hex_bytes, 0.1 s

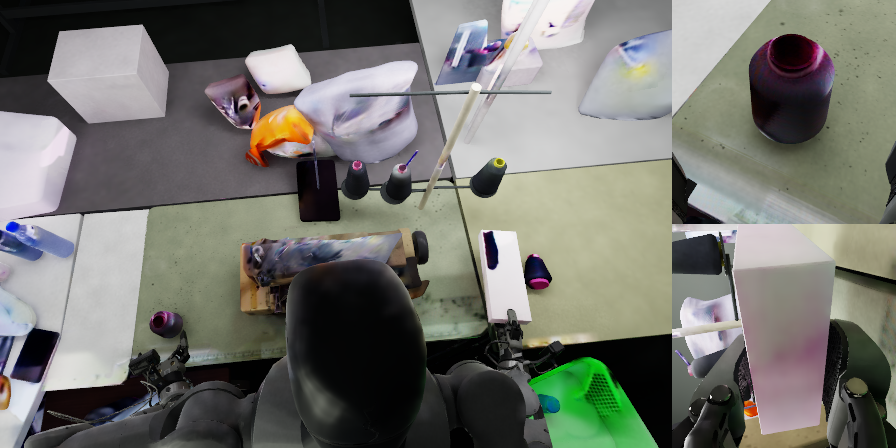R 479 1129 183, 21 31 93, -1 95 -31, 43. L -518 1161 114, -49 29 83, 86 -3 52, 116. Camera 1277, -1 92 38, 100 1 0

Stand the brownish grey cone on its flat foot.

7B78337B58557BE7EEFFF7F38038038047FF7F608D
